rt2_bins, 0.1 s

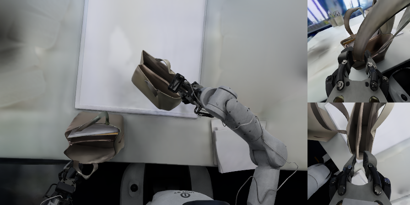R 520 -11 342, 27 46 -85, 84 -54 -3, 20. L 215 434 251, 92 -38 -9, -39 -89 -25, 30. Camera 394 149 1598, 6 -4 -100, -1 -100 4

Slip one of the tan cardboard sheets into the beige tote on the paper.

0 120 137 128 126 127 133 213 128 122 128 128 128 128 255
